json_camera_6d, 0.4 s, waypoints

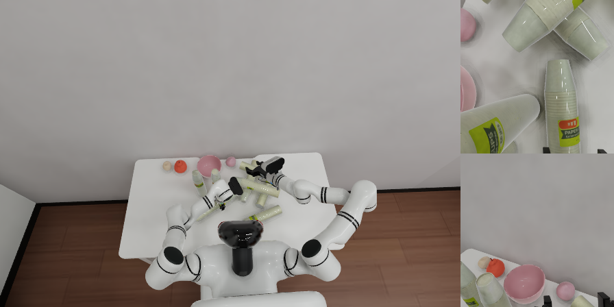R 111 63 1223, -50 -26 82, 83 -43 37, 59. L -62 265 1377, -11 32 94, 45 86 -24, 59. Camera 1406, -2 -52 -85
{"right": {"position": [0.111, 0.063, 1.223], "rotation": [-0.254, -0.866, -0.430, 0.827, -0.425, 0.368], "gripper": 0.059}, "left": {"position": [-0.062, 0.265, 1.377], "rotation": [0.888, -0.394, 0.237, 0.446, 0.861, -0.242], "gripper": 0.059}}

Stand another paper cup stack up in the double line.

{"right": {"position": [0.123, 0.055, 1.220], "rotation": [-0.239, -0.880, -0.410, 0.847, -0.396, 0.355], "gripper": 0.060}, "left": {"position": [-0.056, 0.261, 1.376], "rotation": [0.846, -0.461, 0.267, 0.521, 0.821, -0.235], "gripper": 0.060}}
